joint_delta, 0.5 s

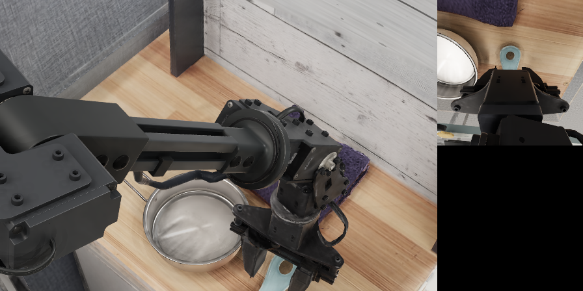R joints -8 15 27 -3 55 -18, 274 -48 31, -13 -3 -99, 20 -98 0, 36. Camera 39 -194 600, 43 39 -81, 68 -74 0

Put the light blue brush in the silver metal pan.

R498526514498464503464
